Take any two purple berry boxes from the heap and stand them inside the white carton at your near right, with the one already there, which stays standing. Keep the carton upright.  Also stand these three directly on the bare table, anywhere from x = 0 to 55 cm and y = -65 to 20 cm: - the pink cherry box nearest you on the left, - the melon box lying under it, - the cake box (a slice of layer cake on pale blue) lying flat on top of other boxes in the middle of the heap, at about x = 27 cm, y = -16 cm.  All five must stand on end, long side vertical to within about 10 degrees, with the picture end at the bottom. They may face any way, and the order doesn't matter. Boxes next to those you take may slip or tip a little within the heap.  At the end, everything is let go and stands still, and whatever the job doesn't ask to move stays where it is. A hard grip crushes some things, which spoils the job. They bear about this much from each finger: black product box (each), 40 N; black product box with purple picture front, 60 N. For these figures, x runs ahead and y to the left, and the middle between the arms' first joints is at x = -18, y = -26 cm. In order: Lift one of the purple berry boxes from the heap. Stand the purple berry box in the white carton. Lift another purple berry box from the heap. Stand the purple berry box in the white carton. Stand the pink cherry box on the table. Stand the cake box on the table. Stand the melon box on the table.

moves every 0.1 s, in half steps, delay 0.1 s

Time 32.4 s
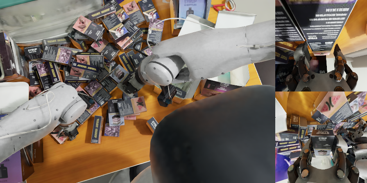C578 R495724301454589499444471422056e593628301 L438753265477594475572500431067e413641237

R554472449464554551500e668582456 L498500502500500500488
R554478449458552549500 L500500500500500500488
R553484453455550548500 L500500500500500500488
R553490455453548546500 L500500500500500500488
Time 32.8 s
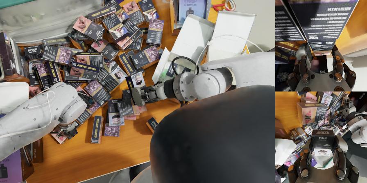C578 R504716291424565502440431458056e624642292 L437753266477594475572500431056e414640238

R553494455447544545500 L500500500500500500494e505490509
R555500455443542543500 L500500500500500500494e505488511
R556510459438542542500 L500500500500500500494
R556516459436538540500 L500500500500500500504
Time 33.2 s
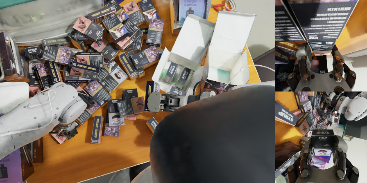C578 R513712284407536510465407506056e641651278 L437753266477594475572499431056e414639239

R552524462434534536500
R548528464432532536500
R543534469432528534500
R539540471431524532500
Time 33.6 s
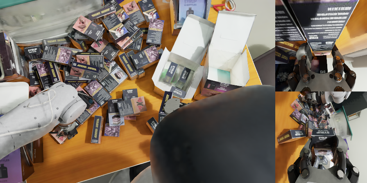C578 R523714278404514522500417556056e646656270 L437753266477594475572499431056e414638239

R529542476433520532500
R524546479433518532500e493550473 Le505490509
R519552488434520534500e490558469 Le505490509
R517560492432520534500
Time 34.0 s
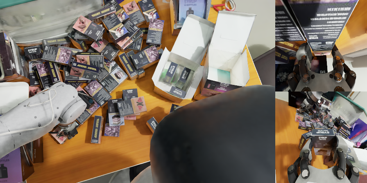C578 R529722275406504533529458586056e645664266 L437753266477594475572499431056e415638240

R509560493445514529500
R506556497458510521500
R500546498477506511500
R498536496493502505500
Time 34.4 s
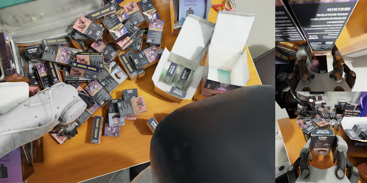C578 R532733275409500542542497591056e641674262 L437753266477594475572499431056e415637240

R498522496
R500514496
R500504498
hold
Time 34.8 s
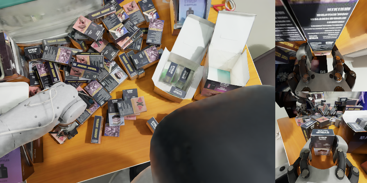C578 R531737275409500542542500591056e639677262 L437753266477594475572499431056e415637240

hold
hold
R498500498500500500519 L498490498
R498500498500500500519 L496482498
R500500498500500500513 L500464498504494500500
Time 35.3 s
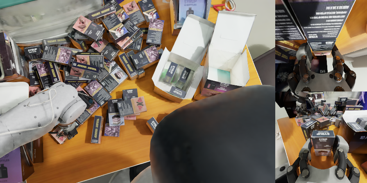C578 R531737275409500542542500591067e639677262 L437751266477594475572499431056e414636239

L508448499508490499500
R505498495 L531446508526476495500
R511494493 L552448518541462489500
R527484487 L556462513553460486500
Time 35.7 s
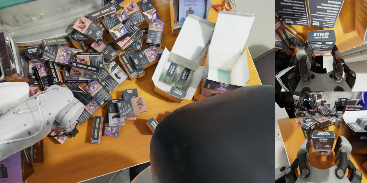C578 R532737275409500542542500591074e639676262 L441742267482597486582507443056e410632232

R538478481 L552476510561458485500
R546476478 L536490494565464484500
R548476478 L522500485567470486500
R536482484 L511508475559476485500
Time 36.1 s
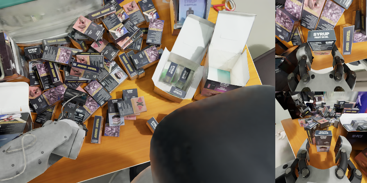C578 R539732271409499542542500591074e644672260 L449737271490595531595519475056e403633213

R525490489 L503512471551482486500
R513494494 L493512473545486489500
R505500495 L493514473541488489500e504526449
L487514475539488491500
